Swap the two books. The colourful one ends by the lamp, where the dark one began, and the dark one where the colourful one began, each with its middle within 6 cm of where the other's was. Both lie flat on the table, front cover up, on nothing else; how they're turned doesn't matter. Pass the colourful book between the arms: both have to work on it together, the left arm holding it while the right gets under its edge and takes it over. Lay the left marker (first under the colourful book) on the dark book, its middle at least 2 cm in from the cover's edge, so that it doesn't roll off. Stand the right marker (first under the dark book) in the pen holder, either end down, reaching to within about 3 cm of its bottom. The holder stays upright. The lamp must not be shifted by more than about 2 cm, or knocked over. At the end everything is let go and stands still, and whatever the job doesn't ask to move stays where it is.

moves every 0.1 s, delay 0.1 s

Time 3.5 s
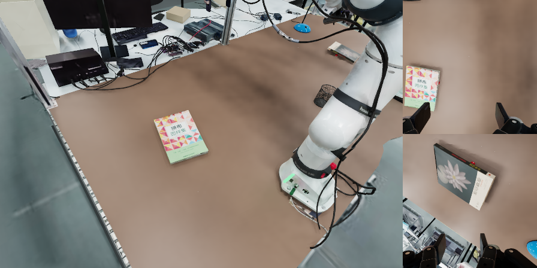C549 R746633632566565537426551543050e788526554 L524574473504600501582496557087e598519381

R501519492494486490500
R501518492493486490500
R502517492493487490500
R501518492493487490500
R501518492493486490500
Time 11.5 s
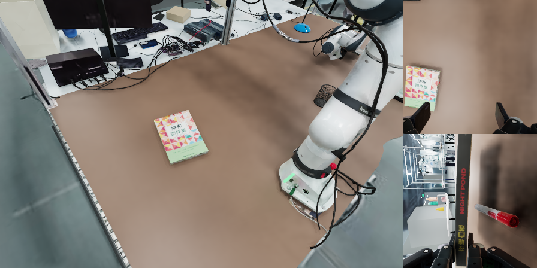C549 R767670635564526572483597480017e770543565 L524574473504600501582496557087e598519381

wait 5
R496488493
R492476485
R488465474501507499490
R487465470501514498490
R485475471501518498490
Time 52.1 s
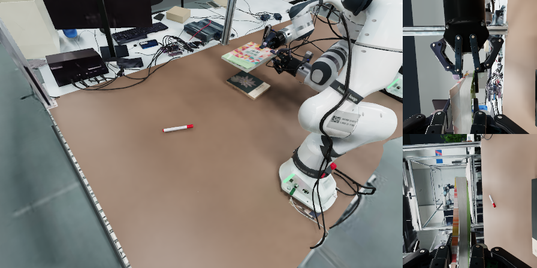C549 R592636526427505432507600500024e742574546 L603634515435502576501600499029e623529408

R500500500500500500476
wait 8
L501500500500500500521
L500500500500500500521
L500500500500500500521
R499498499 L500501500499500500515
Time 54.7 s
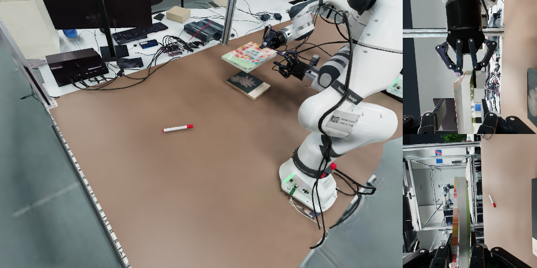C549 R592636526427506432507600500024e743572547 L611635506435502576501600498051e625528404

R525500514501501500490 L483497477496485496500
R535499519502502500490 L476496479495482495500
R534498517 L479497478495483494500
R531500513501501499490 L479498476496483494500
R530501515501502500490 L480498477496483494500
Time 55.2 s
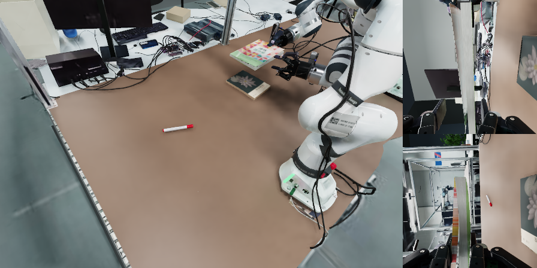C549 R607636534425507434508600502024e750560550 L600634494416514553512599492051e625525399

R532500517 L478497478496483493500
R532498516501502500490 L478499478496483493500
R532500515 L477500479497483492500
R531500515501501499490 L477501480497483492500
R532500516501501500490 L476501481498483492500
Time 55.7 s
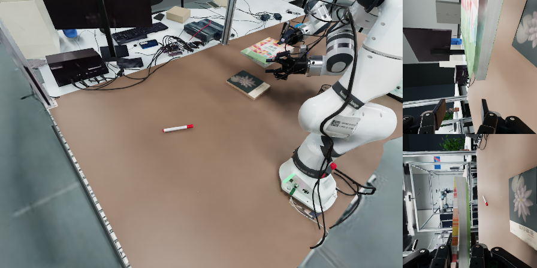C549 R623636542423509437508600504024e758549553 L588634482407529522528596493051e621523395

R532500517 L476502480498483492500
R532499515500501500490 L476504481499484491500
R531500515500501500490 L475504482500484491500
R531500516501502501490 L473504483500484491500
R532499516 L474506484500484491500
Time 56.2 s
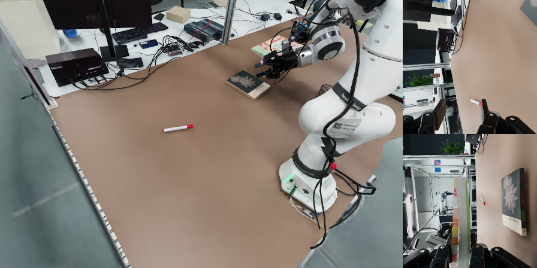C549 R639636551421509440507600505024e766541556 L574636472411544492544590503051e617522394

R532499516500501500490 L474507485501484491500
R531499516500501500490 L474507484501484491500
R531500516 L474507485502484491500
R532500516500501500490 L474507485503484491500
R532499517 L474507485504484491495
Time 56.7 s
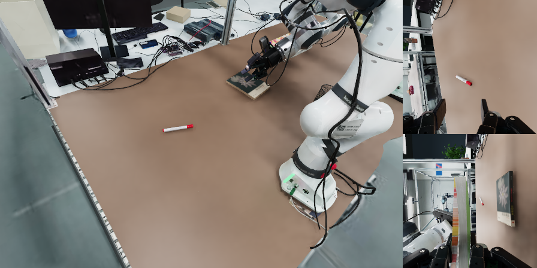C549 R656636560419509442507600505024e773536558 L560640464426559469555581522051e611521393

R532498516500502500490 L474508485504484491500
R531499515 L473508485504485491500
R531500515500501499490 L474508485505485491500
R531500516499501499490 L474508486506484492500
R531499517 L474508486506484492500
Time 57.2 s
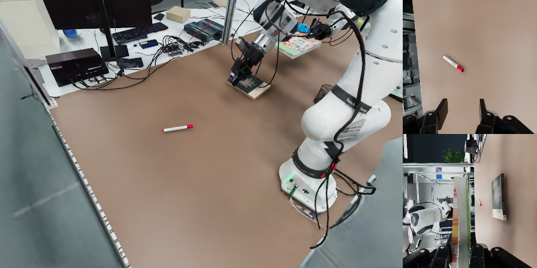C549 R672636568417509445508600505024e781532559 L545644456448573456556568547046e605522393

R532499516500501501490 L474508486506485493500
R532500516500501500490 L474508486507485493500
R532501515 L474508485508485493500
R532501515500501500490 L473508486508485493500
R531501516 L473509486508485494500
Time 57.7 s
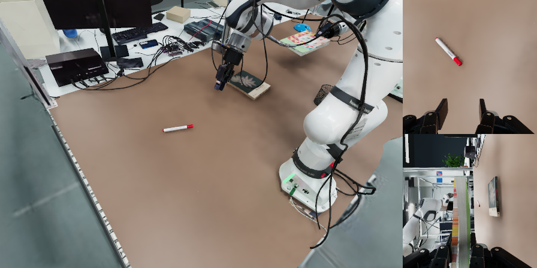C549 R687636576416509447508600505024e786530561 L532647449469584455548554569046e599522391

R532501516500501500490 L474509487509485495500
R531501516499501500490 L474508486509485496500
R531502516499502500490 L474508485509485496500
R532503515 L474509487510485496500
R532503515500501499490 L473510487510485497500
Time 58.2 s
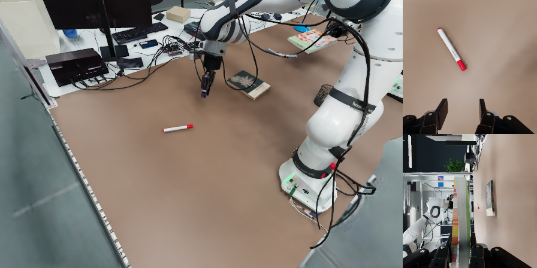C549 R704638585414509451507600505024e792529565 L516651441490594466526535590046e591523390

R531502516 L474510485510485498500
R531503516500501500490 L476511485510485498500
R531504515 L477513485510485499500
R532506516499501500490 L477514483510485499500
R531506516 L479516483510485500500
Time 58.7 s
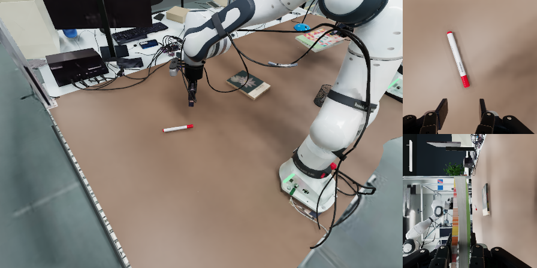C549 R721640594412509453508600505024e797529569 L501657433500599483498517599046e585525388

R531505517499501500490 L479516482510485501500
R531505516 L480516483510485502500
R531506515500501500490 L480516483510485502500
R531506516500501500490 L489510490506492501500
R531507516 L499504498
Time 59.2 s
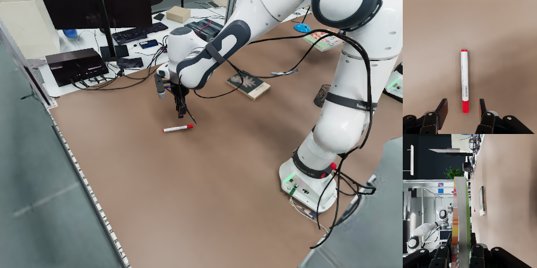C549 R736643602410509456508600505024e801532575 L490664423499600500472500596046e580527386

R532508516499501500490 L504499505
R531508516 L503500502
R531507515499501499490 L501501498
R531507515
R531508516500501498490
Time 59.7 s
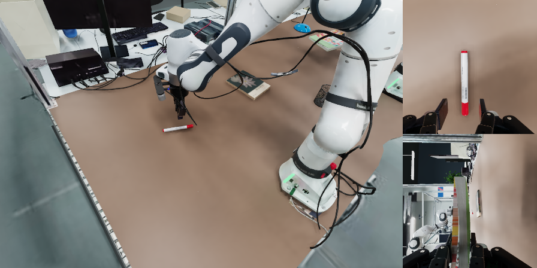C549 R752647611409510459509600504024e805536581 L491664424500600500473500596046e579527386

R532508516500501498490
R531508515501501497490
R531507514
R531508515500500497490
R532508515500501497490
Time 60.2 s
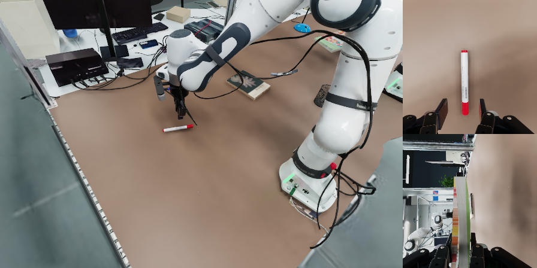C549 R768651619408514462513599506024e809540587 L491664424500600500473500596046e579527386

R532508516500501497490
R532507515500500497490
R532509515500500497490
R531509515500501497490
R531510514500501498490
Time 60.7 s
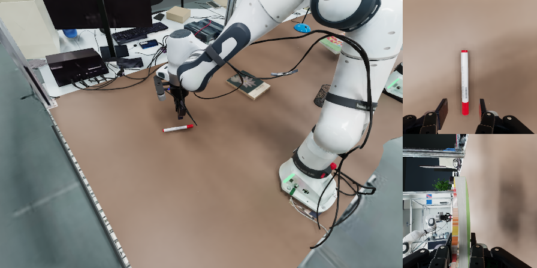C549 R782655627408519465518598507024e814545591 L492664424500600500473500596046e579527386

R531513514500500497490
R518508507
R514507506500500498490
R515509506
R520512508500500498490
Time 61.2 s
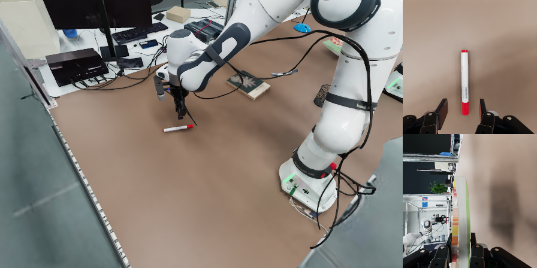C549 R793660632408523468521597509024e818550595 L492664424500600500473500596046e579527386

R513507504
R508504502499500499490
R507504503
R511506504499500498490
R510506503
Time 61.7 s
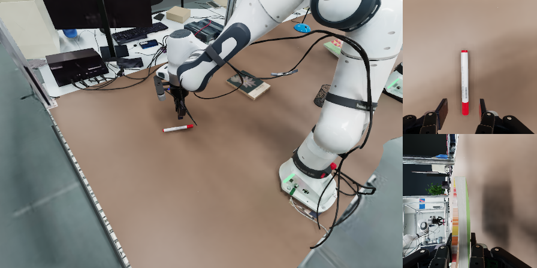C549 R798663635408524469523597509024e820553598 L491664424500600500473500596046e579527386

R507504502
R506504502
R508504502499500499490
R508504502
R506502500
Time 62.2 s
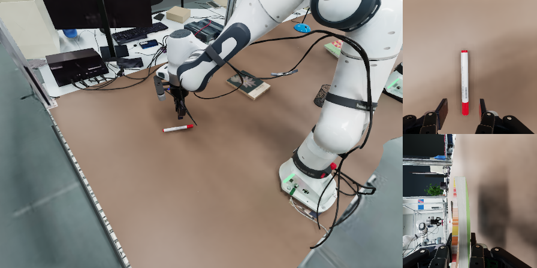C549 R802666637408525470524597509024e821556599 L491664424500600500473500596046e579527386

R503501500
hold
hold
R502500499
R502500499
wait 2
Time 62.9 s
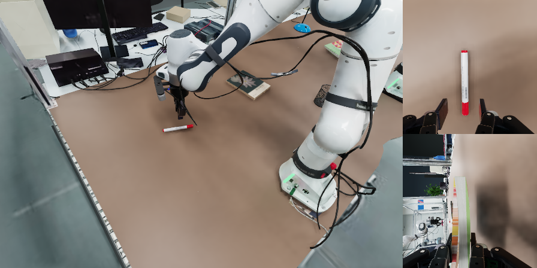C549 R802666637408525469524597508024e822557600 L491664424500600500473500596046e579527386

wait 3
R500507499
R501515499
R501517499501500497514
R501513502502500495507
R499506502503500493514
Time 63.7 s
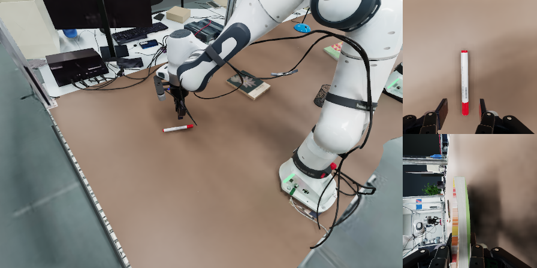C549 R803671637409528469527596509030e821559601 L491664424500600500473500596046e579527386

R499508500503500492507
R499509498503501493511
R499508498502501494506
R499508499502500494510
R498509500503500493506
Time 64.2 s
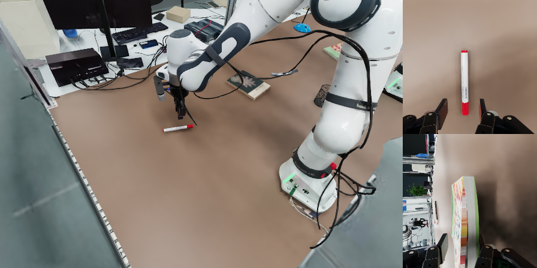C549 R803675637413539470537592512045e817555599 L491664424500600500473500596046e579527386

R499511500503500493500
R500511499503501493500
R507507502502501495500
R513503504502500496500
R518501506502500496500 L499513499
